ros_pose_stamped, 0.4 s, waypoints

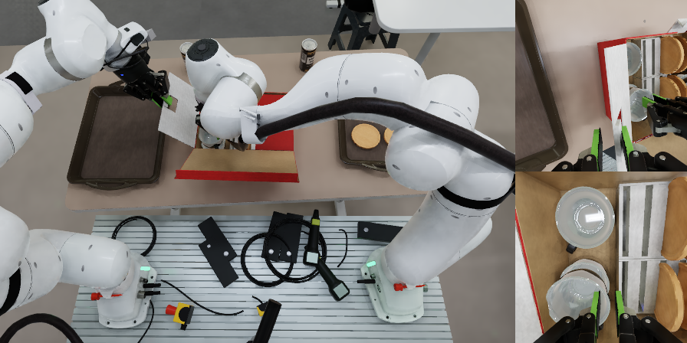R 369 87 110, -1 -1 -100, -8 -100 1, 22. L 418 238 220, -10 -39 -92, -7 -92 39, 25. Camera -151 -9 959, 42 0 -91, -4 -100 -1
right_pose: {position: {x: 0.3687, y: 0.0874, z: 0.1098}, orientation: {x: 0.999, y: -0.042, z: -0.003, w: 0.004}}
right_gripper: {position: 0.0216}
left_pose: {position: {x: 0.4183, y: 0.2380, z: 0.2203}, orientation: {x: 0.978, y: -0.042, z: -0.040, w: 0.199}}
left_gripper: {position: 0.0253}

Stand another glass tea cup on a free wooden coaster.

right_pose: {position: {x: 0.3692, y: 0.0863, z: 0.1255}, orientation: {x: 0.999, y: -0.040, z: 0.000, w: 0.001}}
right_gripper: {position: 0.0005}
left_pose: {position: {x: 0.4181, y: 0.2377, z: 0.2205}, orientation: {x: 0.978, y: -0.043, z: -0.040, w: 0.199}}
